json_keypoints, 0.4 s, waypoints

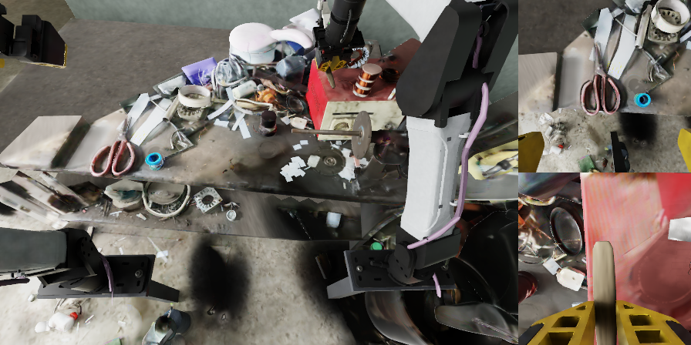R 450 -198 170, 19 -4 -98, 6 -100 5, 14. L 272 346 307, 45 -3 -89, -3 -100 2, 94. Camera -86 -7 547, 52 -2 -85, -2 -100 1
{"right": {"points": [427.9, -193.5, 287.4, 449.2, -181.4, 168.8, 451.1, -215.0, 170.5]}, "left": {"points": [218.3, 349.6, 413.6, 270.5, 288.8, 307.5, 274.3, 403.1, 305.6]}}

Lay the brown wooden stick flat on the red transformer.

{"right": {"points": [440.6, -198.8, 263.6, 452.8, -196.6, 143.8, 453.6, -216.5, 145.2]}, "left": {"points": [218.1, 349.5, 413.6, 270.3, 288.8, 307.5, 274.2, 403.1, 305.6]}}
